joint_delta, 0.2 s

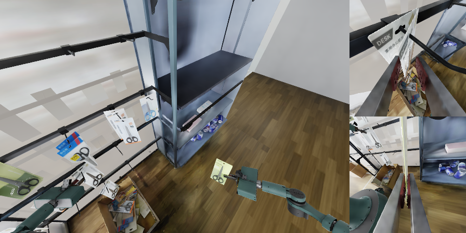R joints 120 -55 46 70 -52 33 -99, 516 -288 667, 41 78 -46, 82 -54 -20, 2. L joints -67 -85 88 -126 -1 28 -6, 486 511 687, 79 2 -62, 3 -100 1, 21. Base. Camera 303 0 1383, 68 0 -73, 0 -100 0

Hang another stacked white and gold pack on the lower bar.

R500500500500500500500498 L500495503499504502501501 B500500500
